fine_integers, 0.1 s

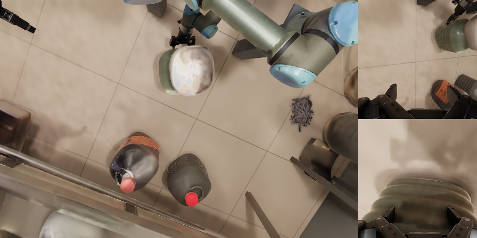R -179 65 109, -58 -11 -81, 44 -88 -20, 88. L -402 621 637, -18 -41 -89, 1 -91 42, 87. Camera -314 85 1531, -18 -14 -97, 43 -90 5
-17942,6540,10916,-28430,-7607,9567,8760,-40174,62109,63706,27032,-447,-2446,8699

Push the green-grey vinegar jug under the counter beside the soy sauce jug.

-18624,6224,11082,-28418,-7600,9694,8760,-40178,62102,63714,27030,-443,-2447,8706
